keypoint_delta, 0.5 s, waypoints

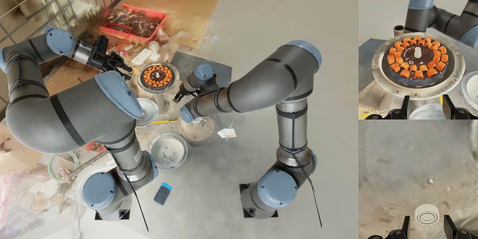R -1 954 725, -39 89 23, -51 1 -86, 47. L -208 692 649, 79 61 2, 2 0 -100, 45. Camera 973, 1 85 52, 100 -1 0

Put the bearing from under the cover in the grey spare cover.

R499501501475499459522498540 L500500500500500504501500495
